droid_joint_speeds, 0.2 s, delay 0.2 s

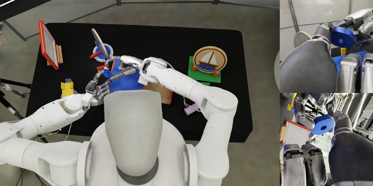R joints 68 -25 2 79 -50 5 3, 426 141 181, -44 84 -32, -89 -36 27, 80, tips -55 -51 201, -52 -147 201, -22 -79 98, -2 -81 91, 17 -86 81. L joints 45 -73 6 113 61 11 -4, 412 154 192, 68 -52 51, 3 -68 -73, 48, tips -47 69 197, -47 128 198, -24 80 97, -4 80 92, 15 86 82. Camera -12 -11 1218, 31 1 -95, 3 -100 0

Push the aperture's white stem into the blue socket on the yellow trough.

[0.11, -0.29, -0.03, 0.17, -0.08, 0.15, -0.02, 0.13, 0.000, 0.000, 0.000, 0.000, 0.000, 0.000, 0.000, 0.000, 0.000, 0.000, 0.000, 0.000, 0.000, 0.000, 0.000, -0.06, -0.23, 0.04, 0.03, 0.74, 0.01, -0.30, 1.00, 0.000, 0.000, 0.000, 0.000, 0.000, 0.000, 0.000, 0.000, 0.000, 0.000, 0.000, 0.000, 0.000, 0.000, 0.000]
